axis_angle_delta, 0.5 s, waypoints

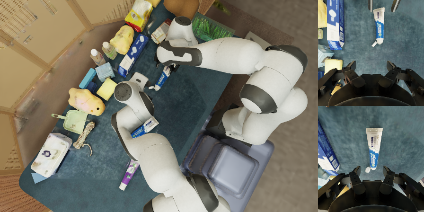R 479 -275 122, 2 38 -92, -100 -2 -3, 62. L 515 -98 147, 0 -22 -97, -100 1 0, 85. Camera 315 61 1283, 7 -13 -99, -86 -51 0

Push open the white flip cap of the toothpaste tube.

right position: -1.1 -0.2 0.4; rotation: -0.06 0.93 -0.37 1.9; gripper: 6.2
left position: 0.1 0.0 0.0; rotation: 0.88 0.45 -0.12 0.5
